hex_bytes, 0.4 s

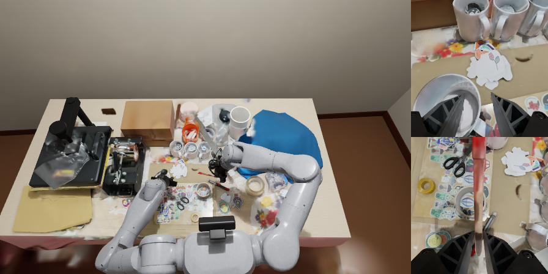R 35 1210 491, -34 94 -2, -6 0 100, 10. L -225 1303 515, 13 79 60, 98 -1 -21, 33. Camera 1391, -1 86 52, 100 1 0

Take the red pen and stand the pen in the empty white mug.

800800800800800800FFF9B2A6155F55273457795C
